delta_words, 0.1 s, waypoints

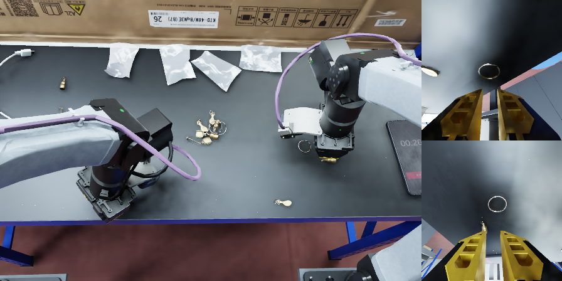R 280 667 281, 16 99 -6, 14 4 99, 18. L -152 681 153, -24 95 -21, 65 0 -76, 19. Camera 704, 6 92 39, 100 -7 0

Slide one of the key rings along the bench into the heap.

R left 3 down 11 away 7 tipaway 2 cw 2 tipright 1 open 1 L away 1 tipaway 0 close 1
